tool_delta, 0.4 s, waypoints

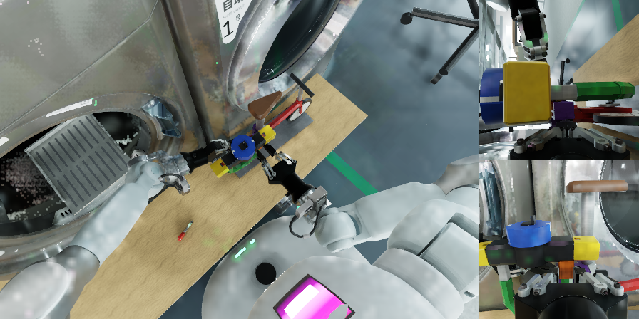R 55 749 282, -58 21 79, 81 1 59, 24. L 12 776 313, 86 23 46, -20 97 -10, 0. Camera 1180, 0 95 31, 100 0 0

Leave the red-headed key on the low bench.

R495499501500498500484 L500500500
